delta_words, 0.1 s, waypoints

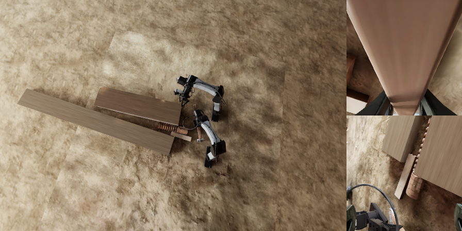R 72 1071 340, -37 57 -74, -14 75 65, 98. L 241 1222 170, 5 100 -1, 98 -5 21, 29. Camera 1339, 0 98 21, 100 0 0

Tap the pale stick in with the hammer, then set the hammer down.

R right 1 tipaway 0 close 1 L left 1 up 4 ccw 1 close 28
